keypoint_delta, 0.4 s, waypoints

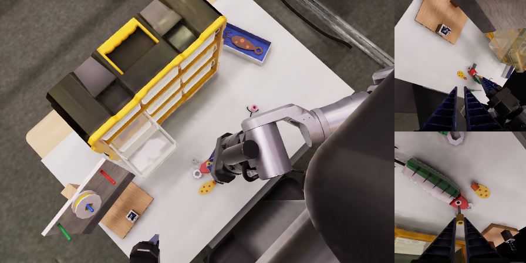R 35 938 97, -27 96 -4, -19 -9 -98, 16. L -93 820 -85, 5 84 54, 3 -54 84, 14. Camera 1016, 0 98 19, 100 0 0

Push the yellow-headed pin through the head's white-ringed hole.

R499505500498500485504503515 L500500500500502496500498504
